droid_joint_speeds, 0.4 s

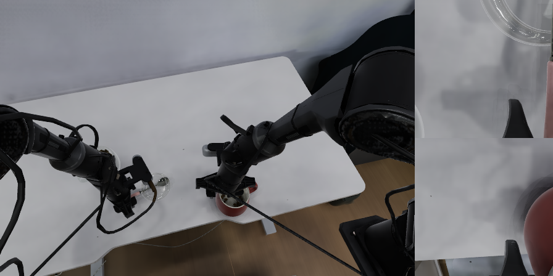R joints 47 125 -54 13 18 46, 211 -42 79, 1 15 -99, -18 -97 -14, 40. L joints -18 129 -48 6 14 45, 267 210 42, -2 0 -100, -95 -33 2, 41. Camera 26 41 704, 49 -13 -86, -25 -97 0

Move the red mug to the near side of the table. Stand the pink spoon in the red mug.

[0.00, -0.01, 0.01, 0.00, 0.00, 0.00, 0.60, 0.00, 0.00, 0.00, 0.00, 0.00, 0.00, 0.59]
